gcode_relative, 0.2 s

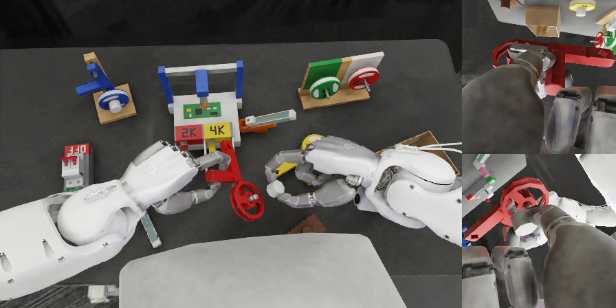R 345 -56 210, -29 80 -53, -91 -40 -11, 22, tips -38 -78 198, -36 -108 196, -16 -72 106, 1 -77 95, 21 -84 84. L 372 43 197, 22 -69 -69, 79 -28 54, 17, tips -42 82 195, -41 109 195, -17 71 106, 1 78 96, 18 81 87. Camera 158 26 840, 37 0 -93, -1 -100 0

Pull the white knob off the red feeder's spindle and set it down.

T1 G91 G1 X4.3 Y-7.9 Z-39.5 A-7.2 B-1.8 C2.8 S7.5
T2 G91 G1 X0.0 Y0.0 Z0.0 A0.0 B0.0 C0.0 S0.0
